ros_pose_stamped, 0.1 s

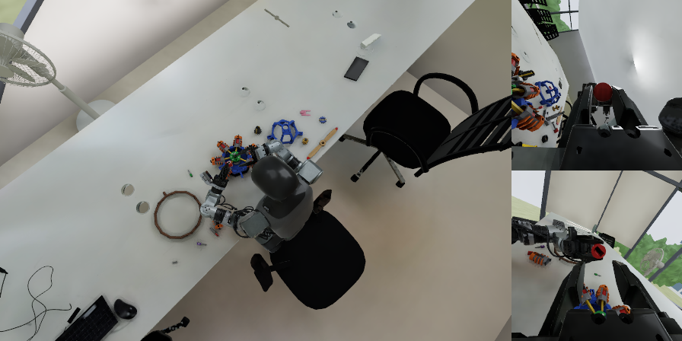R 252 -2 201, 32 95 6, 85 -31 42, 39. L 269 48 206, 32 -85 43, -33 33 89, 25. Camera -76 196 1235, 23 -20 -95, -68 -74 -1
right_pose: {position: {x: 0.2522, y: -0.0021, z: 0.2010}, orientation: {x: -0.457, y: -0.509, z: -0.669, w: 0.290}}
right_gripper: {position: 0.0387}
left_pose: {position: {x: 0.2686, y: 0.0481, z: 0.2062}, orientation: {x: 0.532, y: 0.042, z: 0.232, w: 0.813}}
left_gripper: {position: 0.0254}

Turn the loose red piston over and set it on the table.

right_pose: {position: {x: 0.2531, y: 0.0015, z: 0.2028}, orientation: {x: -0.456, y: -0.510, z: -0.669, w: 0.290}}
right_gripper: {position: 0.0377}
left_gripper: {position: 0.0000}
